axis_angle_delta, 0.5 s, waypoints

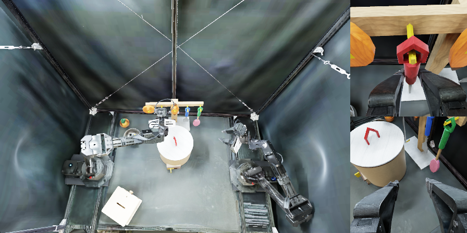R 156 -267 309, 39 76 -52, 89 -46 -2, 39. L 305 65 223, 85 4 -53, 5 -100 1, 17. Camera -204 -17 1252, 44 0 -90, 3 -100 1

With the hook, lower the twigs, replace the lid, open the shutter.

right rotation: 0.57 0.81 0.16 0.1; gripper: 3.8
left position: 0.9 0.3 -1.5; rotation: 0.92 0.23 0.31 1.1; gripper: 0.0
